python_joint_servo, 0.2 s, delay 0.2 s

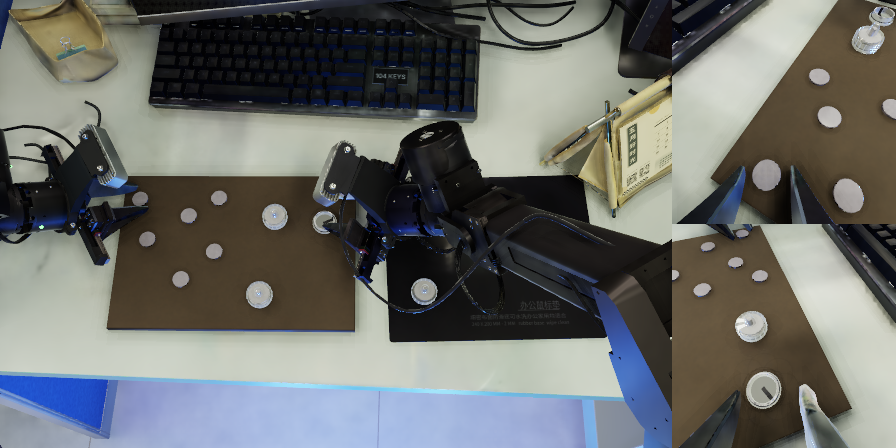R joints 30 118 68 5 -30 -30, 381 21 43, 25 74 -62, 95 -32 0, 42. L joints 15 115 62 -18 49 66, 402 281 23, 39 -68 -62, -86 -51 1, 32. Camera 23 -9 861, 38 4 -92, 3 -100 -3
right.servo_j([0.530, 2.052, 1.179, 0.086, -0.525, -0.520])
right.gripper.move(0.042)
left.servo_j([0.269, 2.002, 1.077, -0.315, 0.859, 1.147])
left.gripper.move(0.032)

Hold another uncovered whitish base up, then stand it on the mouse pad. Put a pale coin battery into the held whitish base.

right.servo_j([0.536, 2.101, 1.234, 0.047, -0.572, -0.570])
